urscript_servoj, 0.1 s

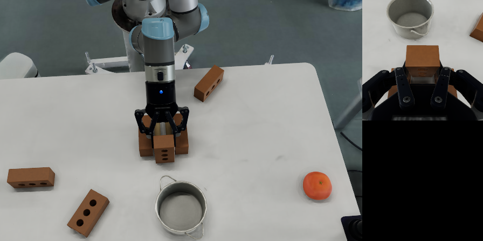R joints 144 -111 -139 22 72 19, 486 299 81, 63 33 -70, 47 -88 1, 53. Camera 842 485 973, -43 -17 -88, -40 92 2
servoj([2.5099, -1.9364, -2.4248, 0.3920, 1.2577, 0.3368])
rq_move(99)

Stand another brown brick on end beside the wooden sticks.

rq_move(62)
